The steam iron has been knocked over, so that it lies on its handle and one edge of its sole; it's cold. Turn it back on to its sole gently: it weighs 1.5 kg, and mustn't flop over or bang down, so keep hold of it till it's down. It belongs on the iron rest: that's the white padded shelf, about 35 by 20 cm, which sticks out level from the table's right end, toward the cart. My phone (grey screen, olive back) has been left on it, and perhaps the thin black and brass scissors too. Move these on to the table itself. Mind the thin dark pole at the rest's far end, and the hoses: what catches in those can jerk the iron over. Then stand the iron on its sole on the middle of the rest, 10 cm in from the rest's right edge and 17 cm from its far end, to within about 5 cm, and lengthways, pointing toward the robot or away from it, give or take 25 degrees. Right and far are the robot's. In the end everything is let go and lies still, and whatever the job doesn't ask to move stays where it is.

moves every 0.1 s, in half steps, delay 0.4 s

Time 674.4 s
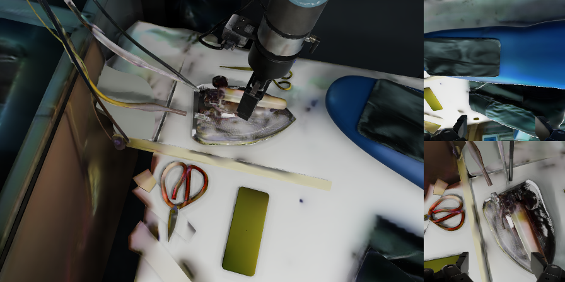C566 R524676355485599493538512592081 L652609334478588458589500453088

R497514529505480504500
R499508514502490504500
R499502507
R497500504
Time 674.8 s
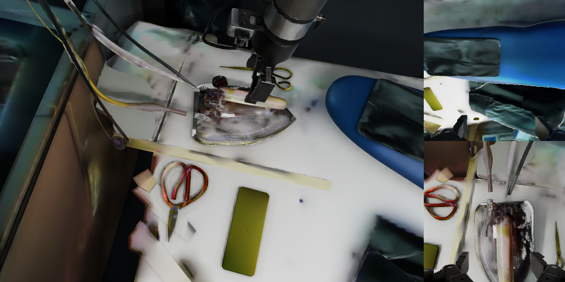C566 R524677364480598496505506600081 L652609334478588458589500453088

hold
hold
hold
hold
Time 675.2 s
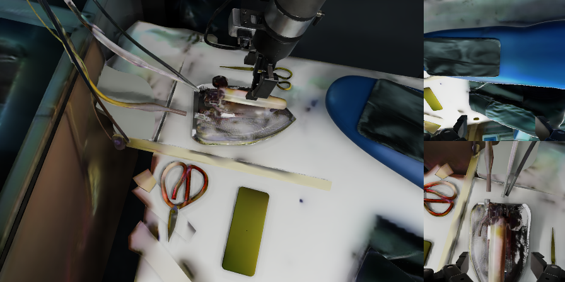C566 R524679367478598496499504600081 L652609334478588458589500453088

hold
R500500500502500499460
R500500500502500499460
R500500500502500499460
hold
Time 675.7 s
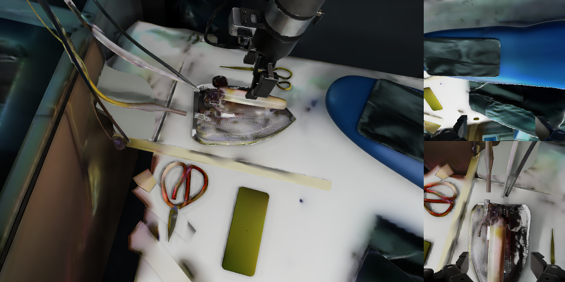C566 R524678367478597496498504600081 L652609334478588458589500453088

R502502499500500500471
R502502499500500500486
hold
hold
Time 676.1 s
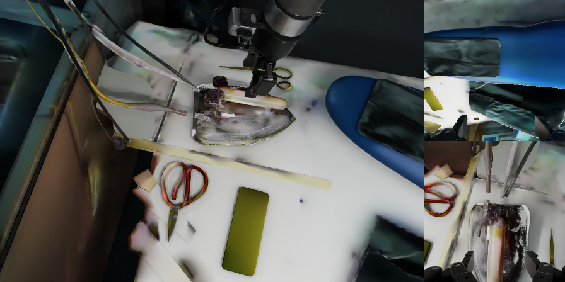C566 R524678367478597496498504600055 L652609334478588458589500453088

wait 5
R496516500500502500500
R494534497
R488558495500506500500
R486578494502508499500
R482584496502506499500
R480586497
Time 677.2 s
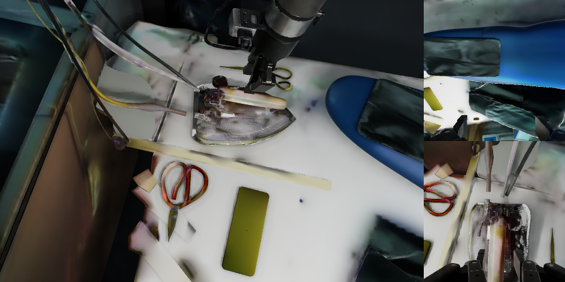C566 R524679367478597496499504600041 L652609334478588458589500453088

R481576499
R483566498
R488548499
R493530499
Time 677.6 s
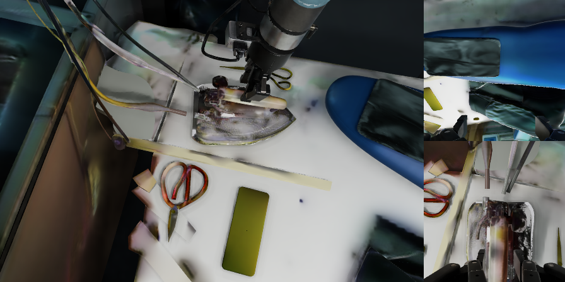C566 R523687366478598497501503600041 L652609334478588458589500453088

R496518500
R497508499
R497504499
hold
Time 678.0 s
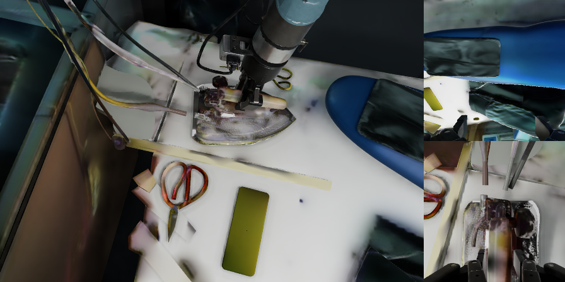C566 R521695366478598497502503600041 L652609334478588458589500453088

hold
hold
hold
hold
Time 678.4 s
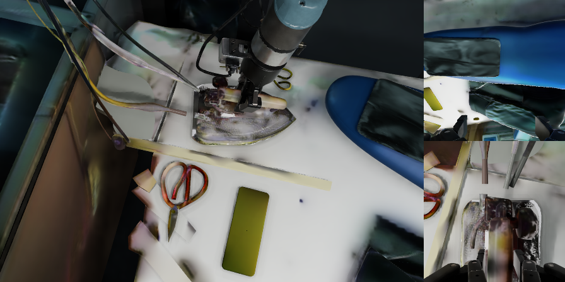C566 R521697366478598497502503600041 L652609334478588458589500453088

hold
R500498500498500501478
R500498500500500500478
R500500500500500500478
hold
R501500502500500500488
R501500502500500500488
R501500502500500500488
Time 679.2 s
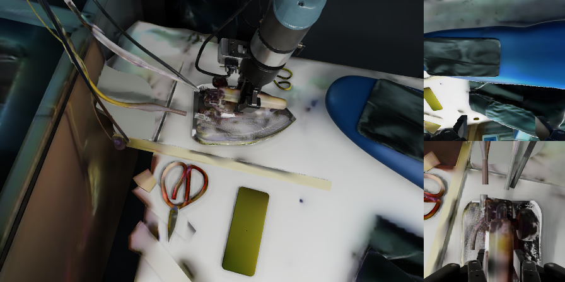C566 R521697366478598497502503600036 L652609334478588458589500453088

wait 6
R497488499
R497476499
R484456509500512500490
R469438514498522501490
R441436534498544501490
R418440551498564501490
R405454567498582501490
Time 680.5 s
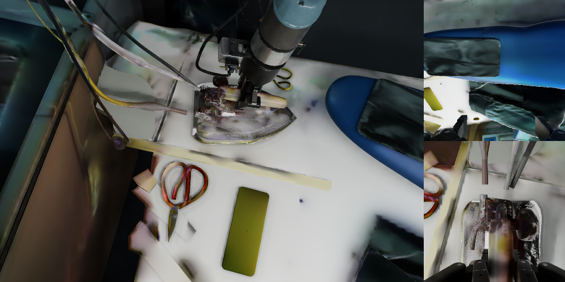C566 R521696367479598498502502600031 L652609334478588458589500453087

R398468576499592503490
R397478583499600503490
R396486586499604503490
R400490588499606503490
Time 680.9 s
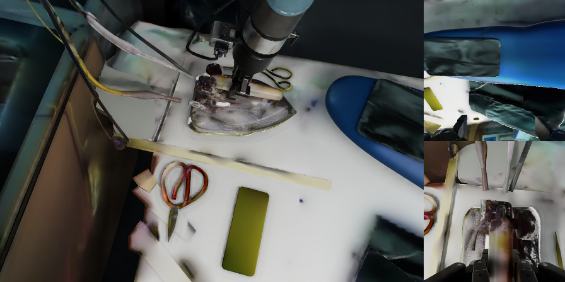C566 R515690370479598501517503598031 L652609334478588458589500453087

R400492588498606501490
R402492584498604501490
R404494579498602501490
R405494567498600501490
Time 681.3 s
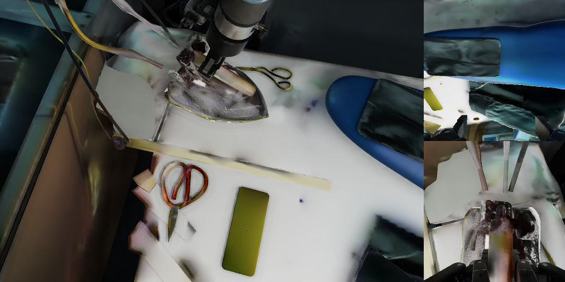C566 R503687380480598510554503584031 L652609334478588458589500453087

R404496558500598500490
R405498547501594502490
R403502539500592500490
R403502532501588502490
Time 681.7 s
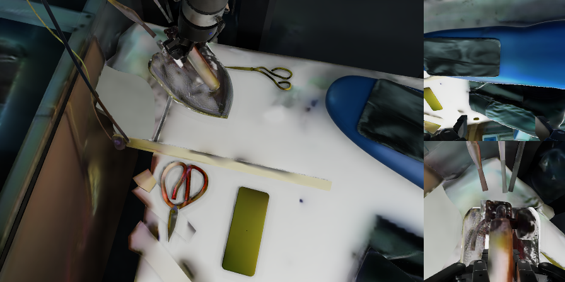C566 R490687392487598518587503548031 L652609334478588458589500453087

R403502527500586500490
R409506522500580500490
R415510519500572500490
R430516513500558500490
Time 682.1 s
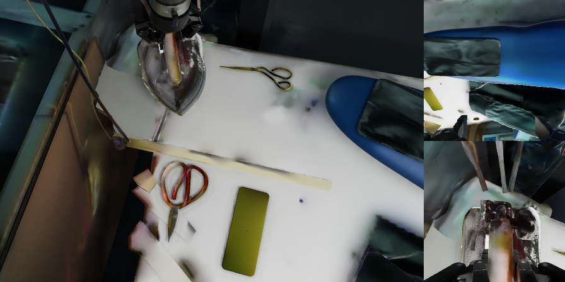C566 R481687397494597521599503516031 L652609334478588458589500453087

R444520510500544500490
R462516505500528500490
R474510503500516500490
R485506501499508503490
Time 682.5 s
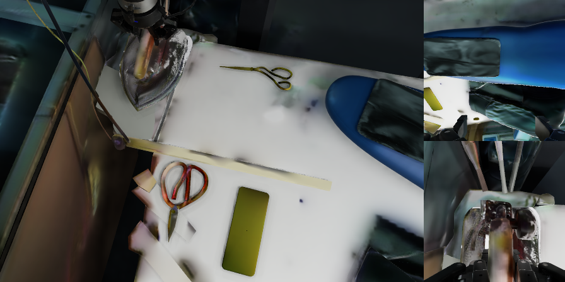C566 R469688400502597522598503479031 L652609334478588458589500453087

R491502500
R495500498
R496500500
hold
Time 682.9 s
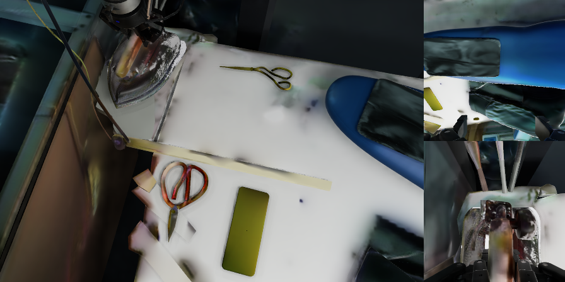C566 R465690401504597522595503469031 L652609334478588458589500453087

hold
hold
hold
hold
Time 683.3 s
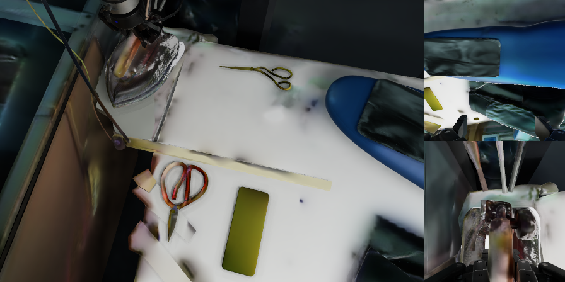C566 R464690401504597522595504468031 L652609334478588458589500453087

hold
R502500499501500497490
R503502501
R503504501503500496490
R501506502
R501508502505500497490
R502510504
R502510504
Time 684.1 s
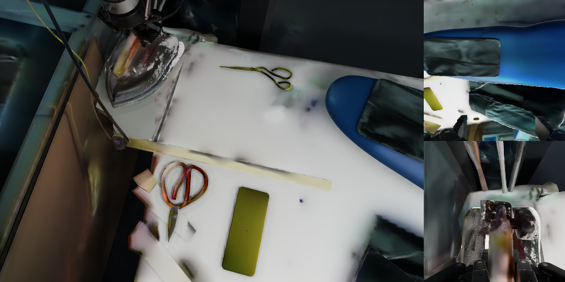C566 R464690401504597522594504467031 L652609334478588458589500453087

R504510503505500497490
R503510501
R503510501
R503508501505500497490
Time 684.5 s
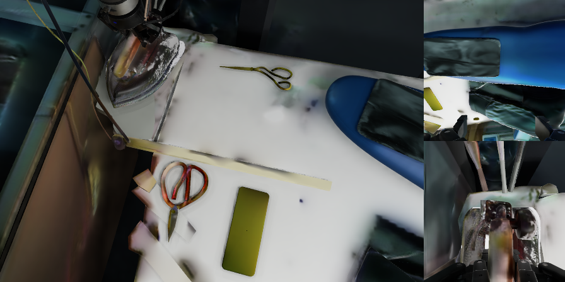C566 R464691402505597523594503467031 L652609334478588458589500453087

R504508503
R504508503
R504508503505500497490
R503510501
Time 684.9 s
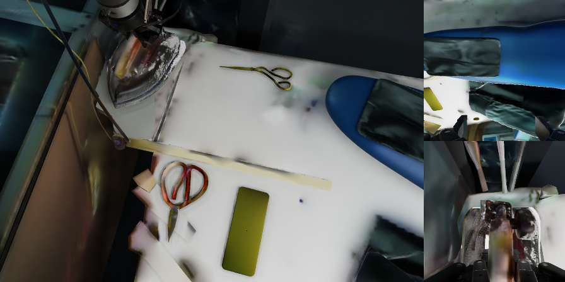C566 R465692402506597525594503467031 L652609334478588458589500453087

R502510499
R502510499
R500510500
R500510500
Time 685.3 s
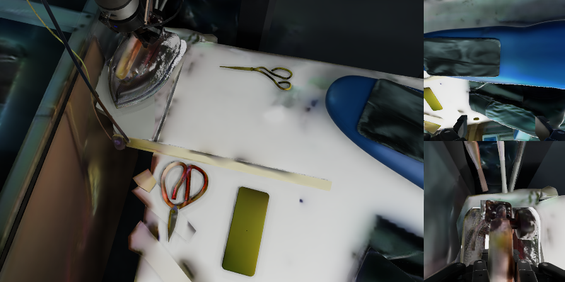C566 R465692402507596527594503467031 L652609334478588458589500453087

R500510500
R499510498
R502512499
R502512499
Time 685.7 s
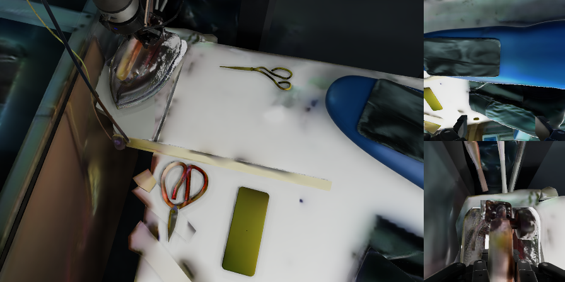C566 R465693403507596528594502467031 L652609334478588458589500453087

R502512499
R502512499
R502510499
R502510499
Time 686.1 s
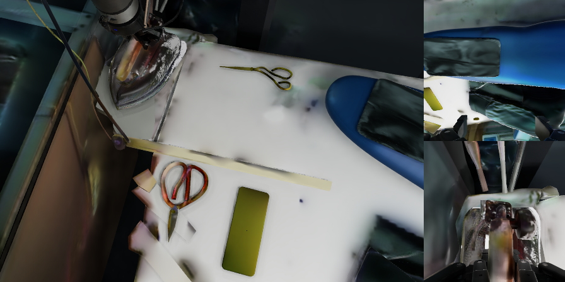C566 R465694402507596528594502467031 L652609334478588458589500453087

R502510499
R503512501
R503512501
R503512501
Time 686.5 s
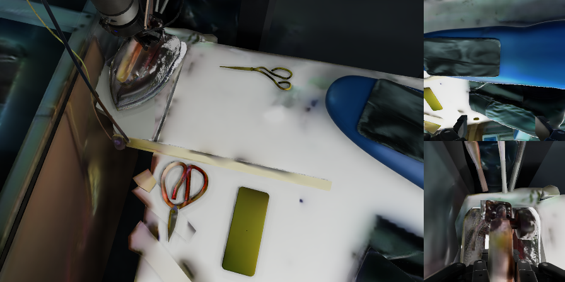C566 R465695402507596528594502467031 L652609334478588458589500453087

R502512499
R503512501
R501514502
R500500500
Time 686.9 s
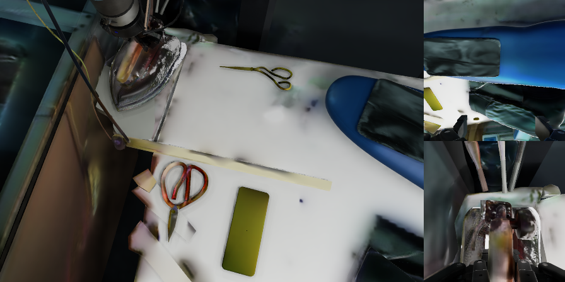C566 R465696402507596528594502467031 L652609334478588458589500453087

hold
R502498499
hold
hold
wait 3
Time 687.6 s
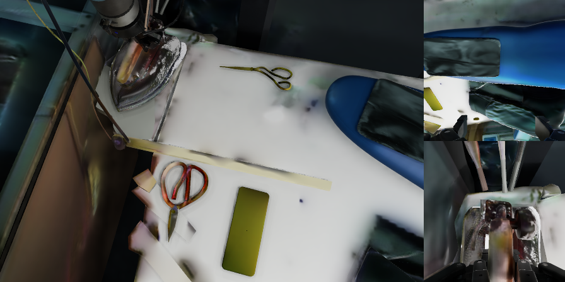C566 R465696402507596528595502467031 L652609334478588458589500453087

R500502500498500501516
R500502500498500501516
R500502500500500500516
R501502502500500500516
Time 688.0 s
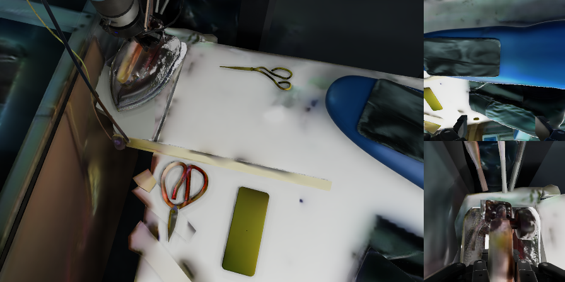C566 R465695402507596528594502467031 L652609334478588458589500453087

R501500502500500500512
hold
hold
hold
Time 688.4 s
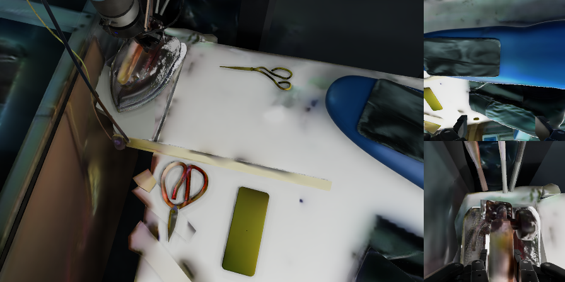C566 R465695402507596527594503467047 L652609334478588458589500453087

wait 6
R500484496
R498468492
R499434482
R502404474
R527382470
R549366469
R565372474
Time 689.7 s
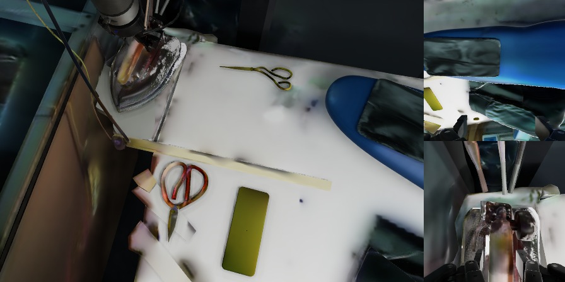C566 R465693402507596527594502467046 L652609334478588458589500453087

R573382479
R565406485
R555428488
R536452492
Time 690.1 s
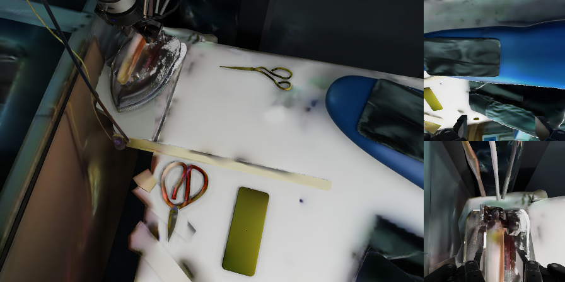C566 R467681399507596528594503467046 L652609334478588458589500453087

R524470494
R513484495
R508492498
R504496498
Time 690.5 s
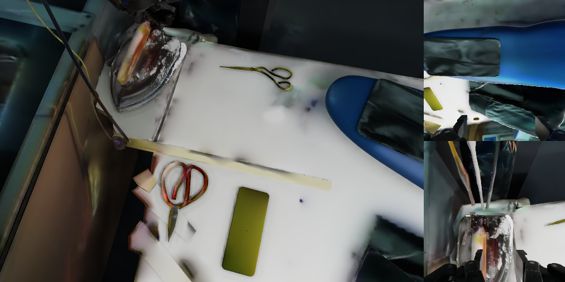C566 R474669397507596528594503467046 L652609334478588458589500453087

hold
hold
hold
hold
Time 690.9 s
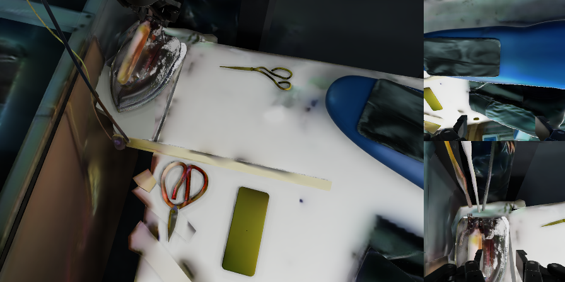C566 R476667396507596528594503467046 L652609334478588458589500453087

hold
hold
hold
hold
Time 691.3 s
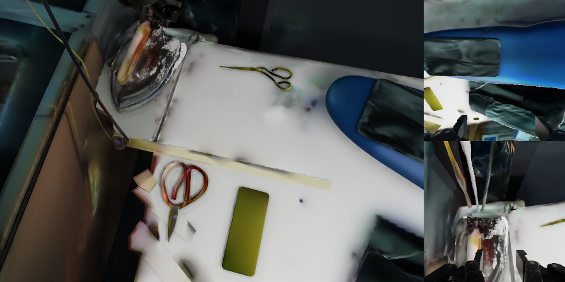C566 R477666396507596527594503467046 L652609334478588458589500453087

hold
hold
hold
hold
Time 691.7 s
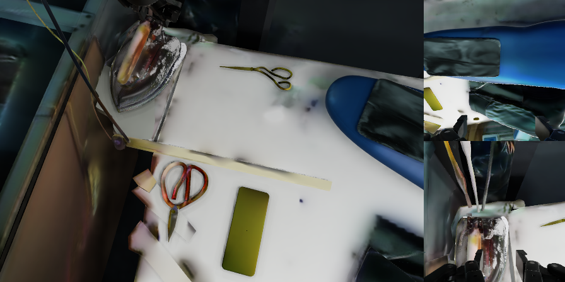C566 R477666396507596527594503467046 L652609334478588458589500453087

hold
hold
hold
hold
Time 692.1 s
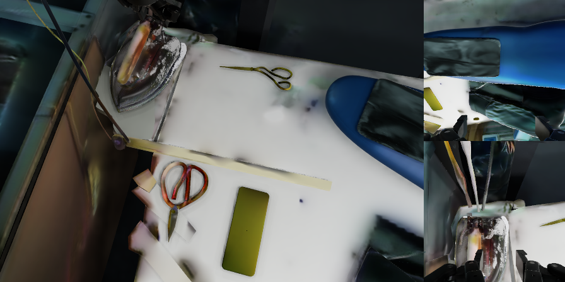C566 R477666396507596527594503467046 L652609334478588458589500453087

done
